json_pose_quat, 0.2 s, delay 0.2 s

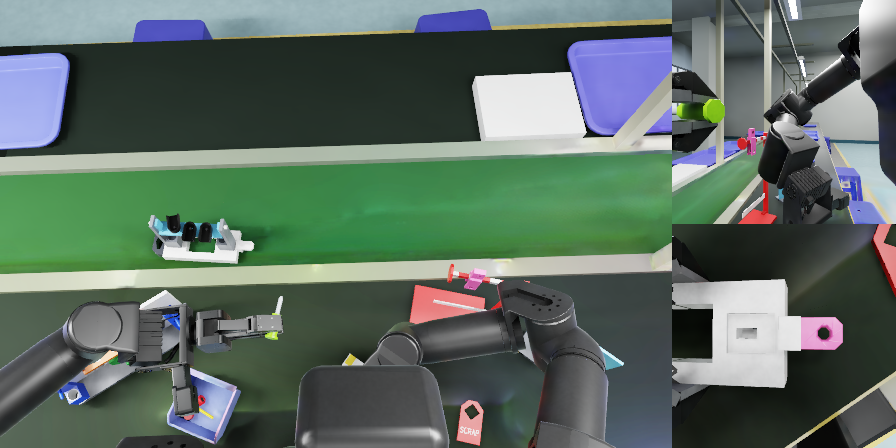R 169 -48 27, 0 -1 -100, -82 57 0, 80. L 255 144 377, 12 -99 0, 0 0 -100, 15. Camera 76 23 1252, 38 2 -92, 1 -100 -2
{"right": {"position": [0.169, -0.048, 0.027], "rotation": [0.003, 0.463, -0.886, 0.004], "gripper": 0.080}, "left": {"position": [0.255, 0.144, 0.377], "rotation": [0.042, -0.044, 0.707, -0.704], "gripper": 0.015}}

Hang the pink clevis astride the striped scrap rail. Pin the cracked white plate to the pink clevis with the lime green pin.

{"right": {"position": [0.172, -0.045, 0.035], "rotation": [-0.001, 0.464, -0.886, 0.002], "gripper": 0.039}, "left": {"rotation": [0.043, -0.044, 0.707, -0.704], "gripper": 0.000}}
